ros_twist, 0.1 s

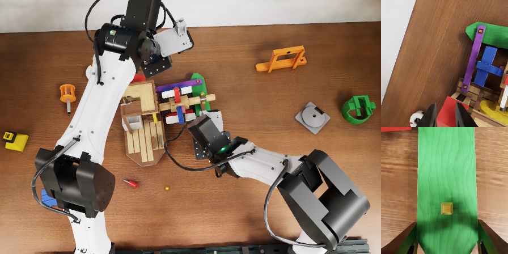R 332 -40 30, 49 5 -87, 12 -99 1, 47. L 483 86 249, 48 -21 -85, -84 -39 -38, 17. Camera 19 32 914, 37 -2 -93, -4 -100 0

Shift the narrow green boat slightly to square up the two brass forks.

right_twist: {linear: {x: -0.006, y: 0.000, z: 0.000}, angular: {x: 0.00, y: 0.00, z: 0.00}}
right_gripper: {position: 0.001}
left_twist: {linear: {x: 0.000, y: 0.000, z: 0.000}, angular: {x: 0.00, y: 0.00, z: 0.00}}
left_gripper: {position: 0.018}
